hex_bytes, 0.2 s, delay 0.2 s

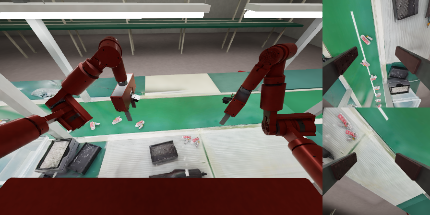R 329 438 339, -1 100 0, 66 0 75, 82. L -144 422 355, 2 100 -2, -6 -2 -100, 80. Base. Head 0 48. Camera 612, 1 74 68, 100 -1 0

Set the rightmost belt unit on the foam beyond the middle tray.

80080080080080080025980C7798DA7B4846977252800800800800800
